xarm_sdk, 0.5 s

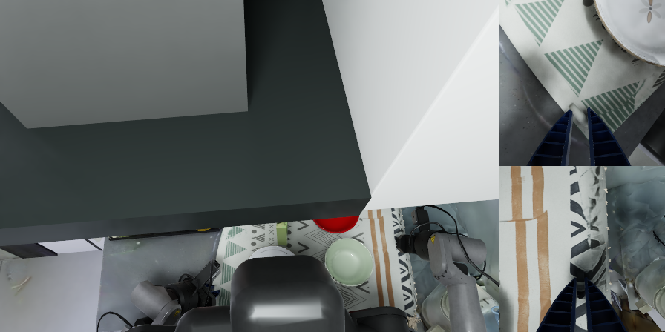R 308 -485 20, 35 7 -93, -12 -99 -12, 9. L 203 135 22, 24 -44 -87, -71 -69 16, 17. Camera -3 13 1244, 46 -1 -89, -7 -100 -2
right.set_servo_cartesian([307.6, -484.9, 20.3, -172.7, -19.6, -9.3])
right.set_gripper_position(77)
left.set_servo_cartesian([203.3, 134.6, 22.4, 169.6, -28.3, -40.8])
left.set_gripper_position(143)

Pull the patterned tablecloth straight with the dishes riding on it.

right.set_servo_cartesian([322.7, -473.3, 21.2, -172.7, -19.9, -6.6])
right.set_gripper_position(0)
left.set_servo_cartesian([183.5, 140.4, 21.3, 170.0, -27.8, -38.1])
left.set_gripper_position(0)
